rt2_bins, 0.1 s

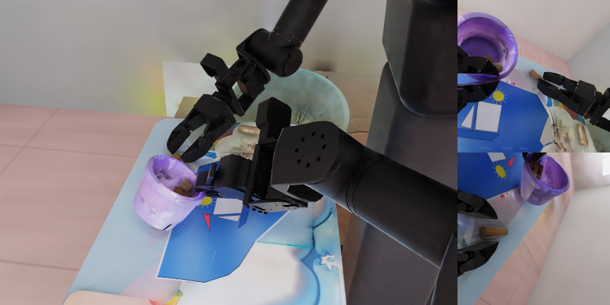R 403 -141 23, 53 72 -45, 80 -60 0, 39. L 321 8 62, 64 -49 -60, -76 -29 -58, 7. Camera 189 621 587, 11 -80 -58, -99 -14 0

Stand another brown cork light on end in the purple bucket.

0 128 129 128 128 128 128 233 128 128 128 128 128 128 255
